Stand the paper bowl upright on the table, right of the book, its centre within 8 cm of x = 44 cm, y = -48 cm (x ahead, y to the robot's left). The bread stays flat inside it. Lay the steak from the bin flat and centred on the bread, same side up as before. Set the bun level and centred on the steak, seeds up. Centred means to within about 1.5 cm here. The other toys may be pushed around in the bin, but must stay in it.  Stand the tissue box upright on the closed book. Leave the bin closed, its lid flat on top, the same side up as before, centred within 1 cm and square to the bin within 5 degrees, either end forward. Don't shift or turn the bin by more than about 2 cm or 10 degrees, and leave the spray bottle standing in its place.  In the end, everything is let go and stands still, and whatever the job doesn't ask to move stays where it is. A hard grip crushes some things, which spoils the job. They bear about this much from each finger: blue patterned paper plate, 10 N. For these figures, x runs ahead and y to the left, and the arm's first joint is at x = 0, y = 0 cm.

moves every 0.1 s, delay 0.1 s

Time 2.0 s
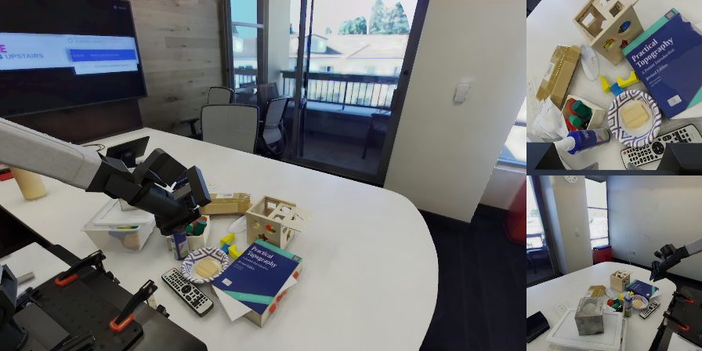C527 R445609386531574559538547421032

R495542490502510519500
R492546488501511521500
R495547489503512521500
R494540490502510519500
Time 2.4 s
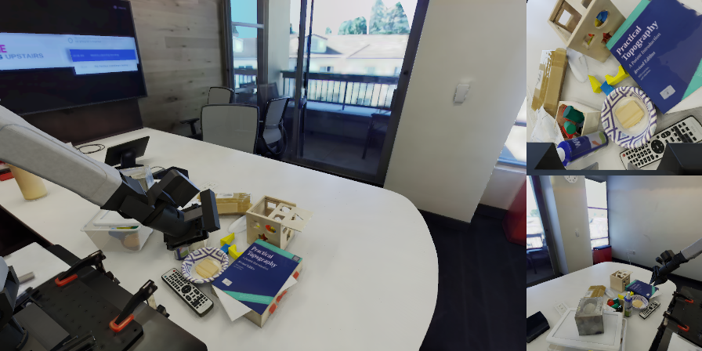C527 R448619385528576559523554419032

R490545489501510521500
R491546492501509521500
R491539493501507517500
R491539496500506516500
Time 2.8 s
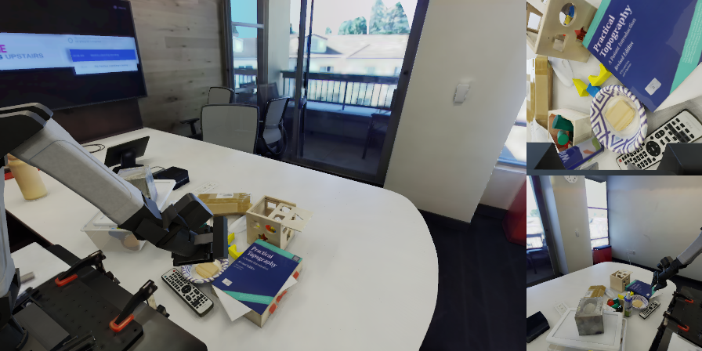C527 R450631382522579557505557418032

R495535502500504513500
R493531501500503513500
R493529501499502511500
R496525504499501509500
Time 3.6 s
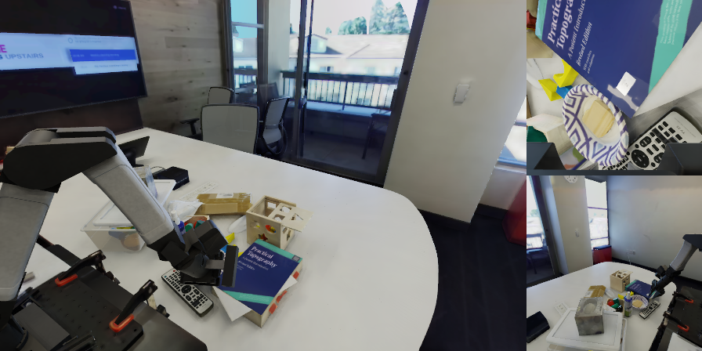C527 R451647383512583554493555417032

R491517502499499506500
R490516502499499506500
R488516502498499507500
R489516503498499507500
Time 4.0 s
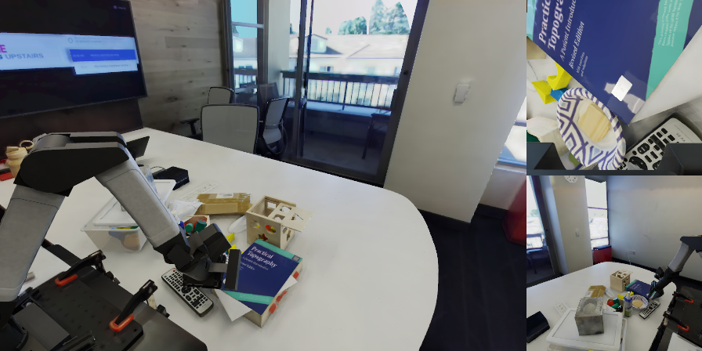C527 R452650384511584553492554416032

R489515503499499506500
R488513501499499506500
R487511499499500506500
R488509500499499505500
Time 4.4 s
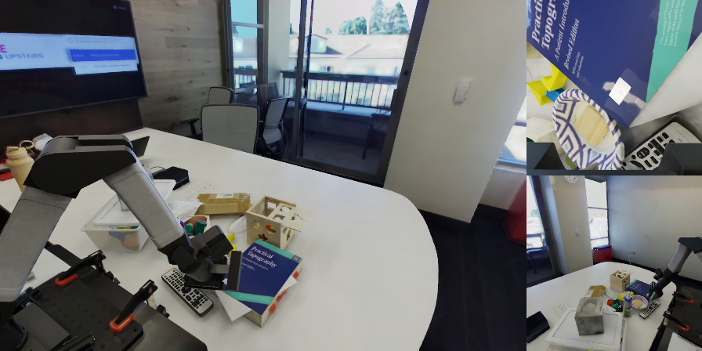C527 R452652384509585553492553416032

R488508500499499505500
R488508500499499505500
R489507500500500505500
R493505500500500503500
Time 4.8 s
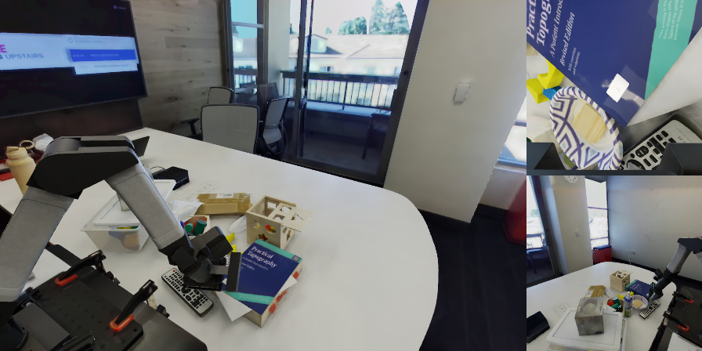C527 R450653385507585552492553415032

R496502500
R497501499
R498501499
R498501499
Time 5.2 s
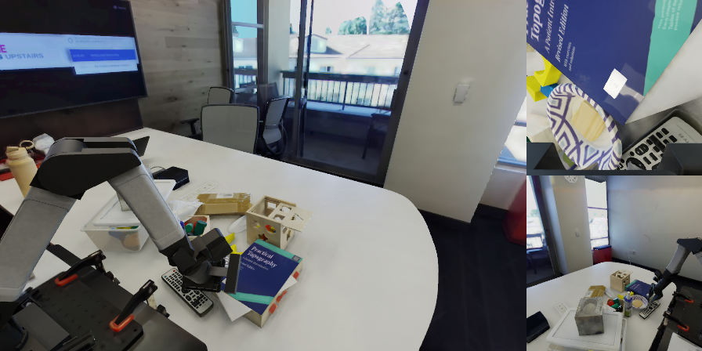C527 R449654385506585552491553416032

R498501499
R498501499
R498501499
R498501499
R498501498
R499501498
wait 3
R501501501
R501502502
R502505506
R503508509500499500500
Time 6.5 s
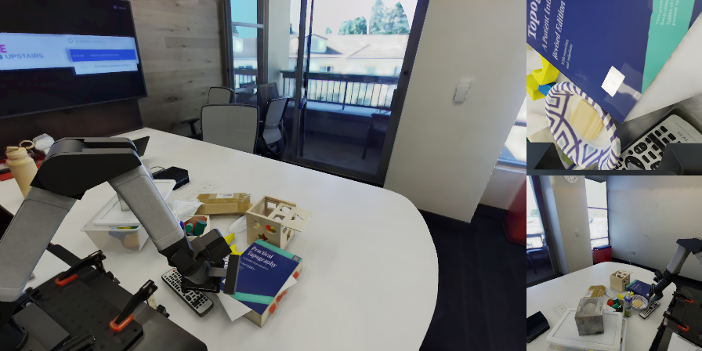C527 R448654385505585552490552415032

R505509512500498500500
R510506514
R512503514
R511500511
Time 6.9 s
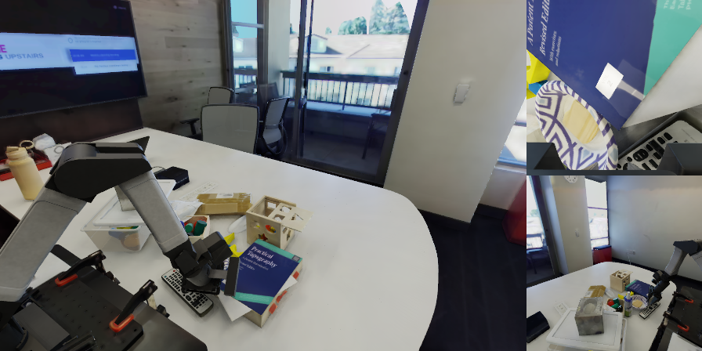C527 R447658387502586551491551415032

R509502507500499499500
R508503505
R507503503
R505503499
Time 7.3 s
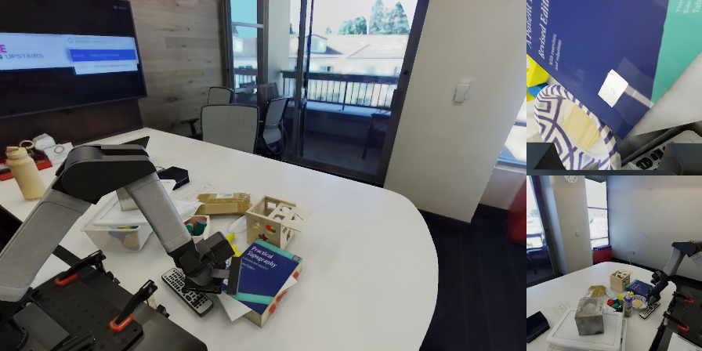C527 R448659388502586551491551414032

R506502500
R506501500
R505500500
R505500500
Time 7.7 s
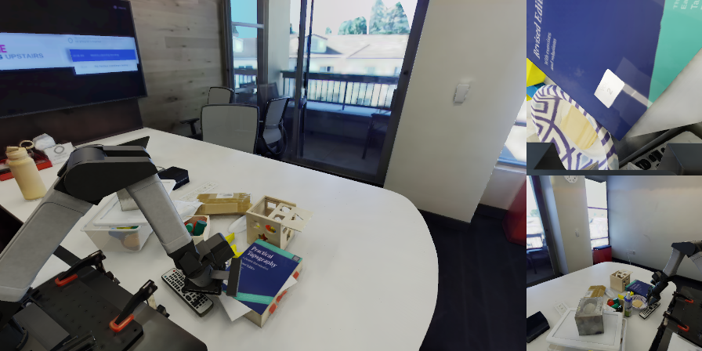C527 R448660387502586551491551414032

R505500500
R505500500
R504500501
R504499501
R504499501
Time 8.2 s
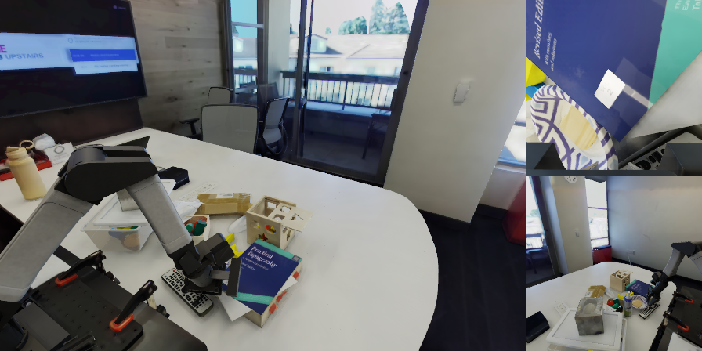C527 R448660387502586551491551414032

R504499501
R504499501
R503499501
R502499501
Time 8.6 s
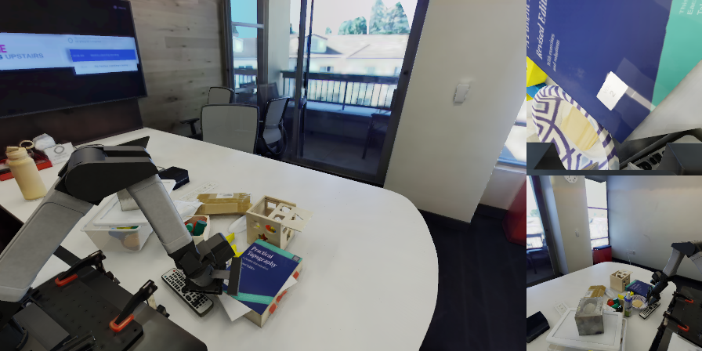C527 R448660388502586551493551415032

hold
hold
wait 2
R501500500500501501479
R501500500500501501479
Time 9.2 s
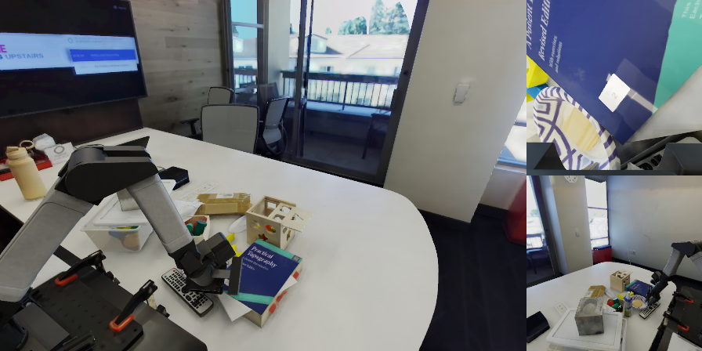C527 R449660388502586552493552415026

R500500499500500501490
R499501499
hold
hold
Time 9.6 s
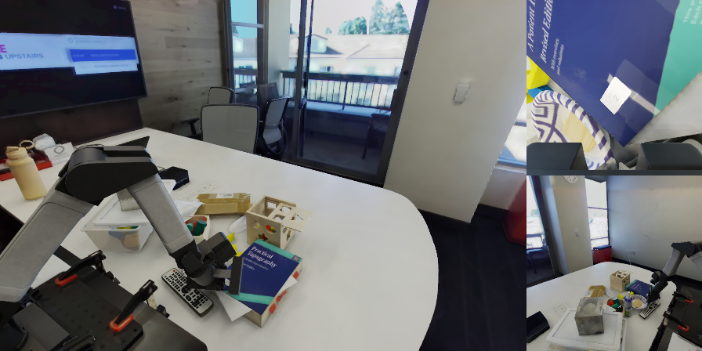C527 R449660388502586552493552415012

hold
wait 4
R499497500
R499494502500500499500
R501486505501500496500
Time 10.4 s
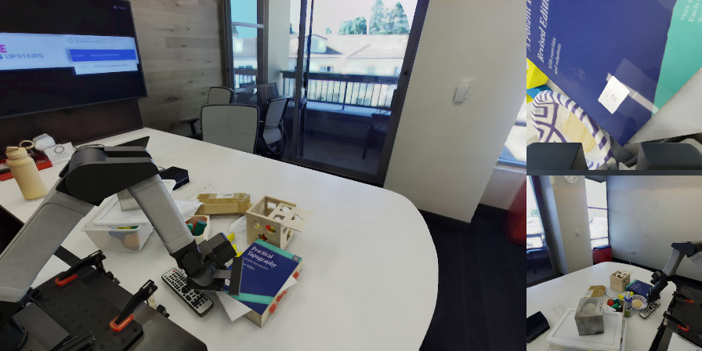C527 R449660388501586551492551415012

R502478507503500495500
R503464506502500495500
R505451506502500495500
R510443502501501497500
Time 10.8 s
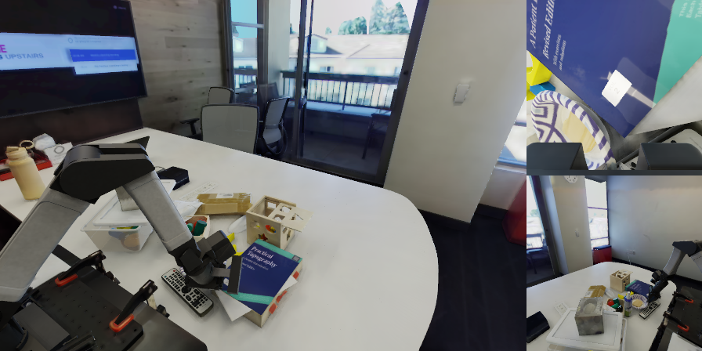C527 R448656388501586551492551414012

R514442497501502498500
R526452491501505497500
R538460485503508494500
R538467485503507493500
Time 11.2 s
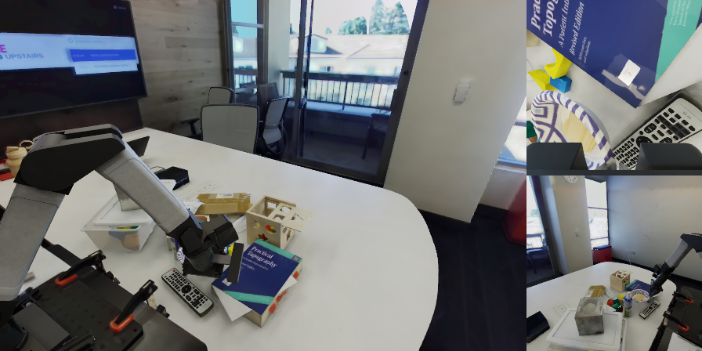C527 R451643385499587549486548414012

R537474482502508494500
R538477482502508494500
R541479480502509494500
R531482486502506494500
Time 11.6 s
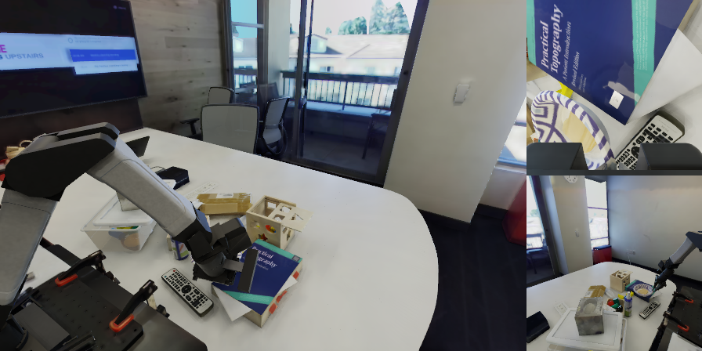C527 R462639377505587549477549416012

R530488485502506495500
R530492482501508497500
R536495480501510497500
R527497484501508498500
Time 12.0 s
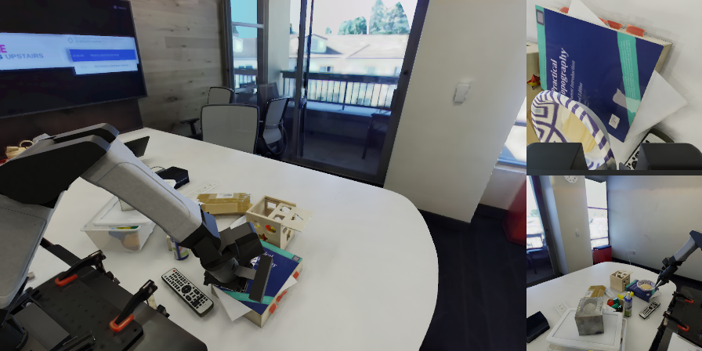C527 R472636371513586549471550419012

R526500483500508499500
R529500482500510499500
R535501480500512499500
R527499483500510499500
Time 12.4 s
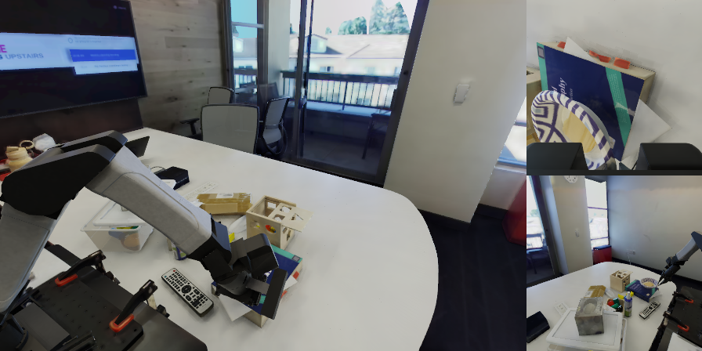C527 R481637365518586548464551422012

R528500482500511500500
R531500480499512500500
R537501477499513499500
R528500481499511499500
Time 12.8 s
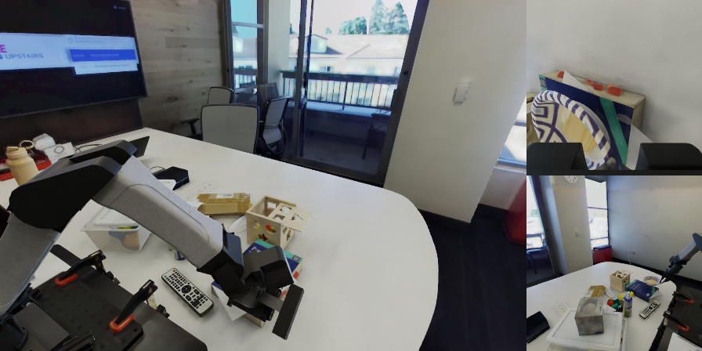C527 R490638358523586546456551426012

R528501480499512499500
R530502480499512500500
R536503477499514500500
R527501482499511500500
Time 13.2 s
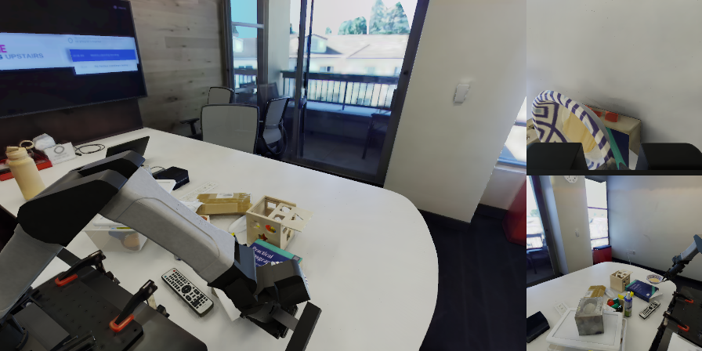C527 R500639352528586543448551431012

R527505480499511500500
R529511480499512500500
R527512484499510500500
R522521484499510500500
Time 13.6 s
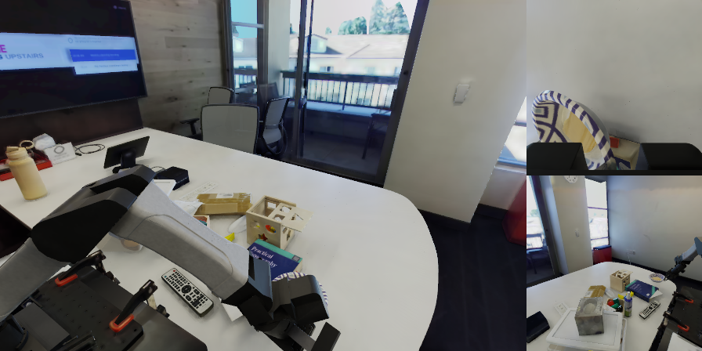C527 R508642346532586540442551437012

R520524486499508499500
R517523490499507499500
R513522492499506500500
R512517494499505499500
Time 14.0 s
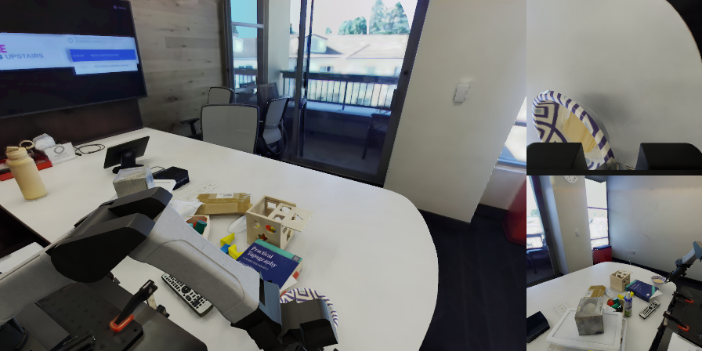C527 R513651342534586537437550441012

R513513495499504498500
R512510495499504498500
R511508495499503498500
R509505496499503498500
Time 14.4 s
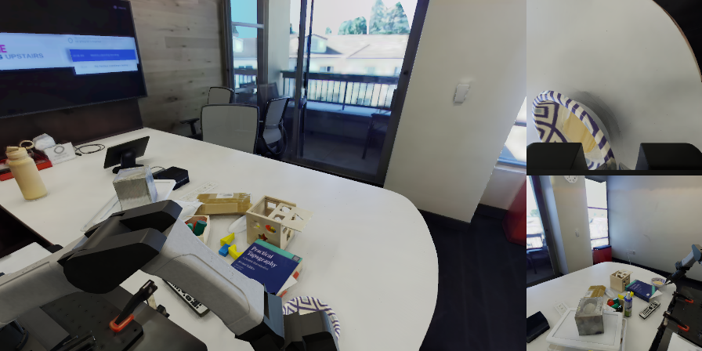C527 R514656341534587537435550442012

R508505497499503498500
R508505498499503498500
R507507498
R506508498
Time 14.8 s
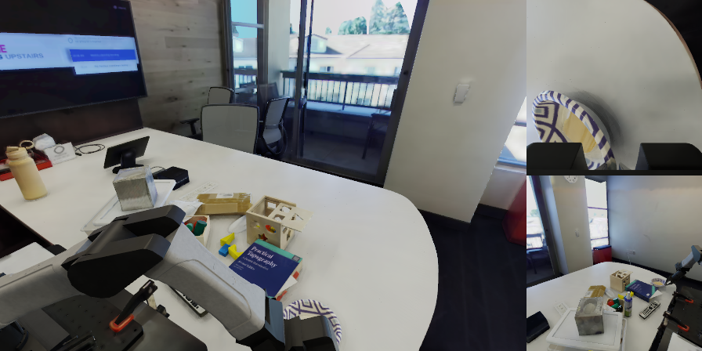C527 R515659340535586536435550443012

R506504498
R506502498
R506501498
R506501499
R505501498
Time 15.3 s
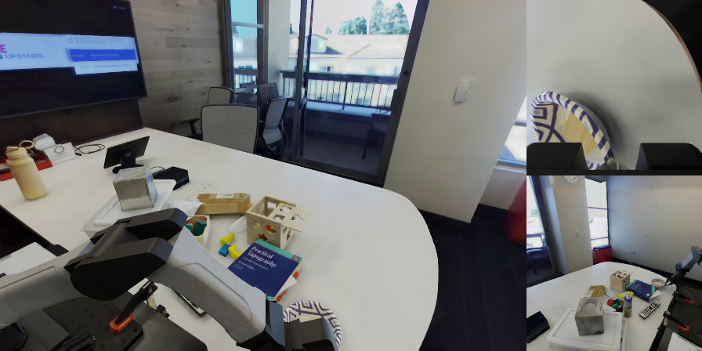C527 R515660340535586536435550443012

R505501498
R504501499
R503501499
R502500499
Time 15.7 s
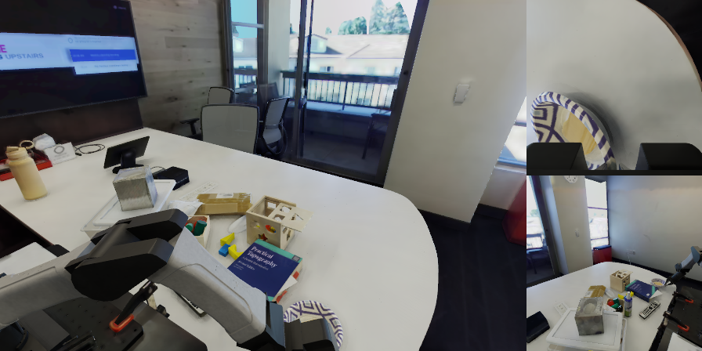C527 R516660340536586536435551444012

hold
hold
hold
R500500500500499500529
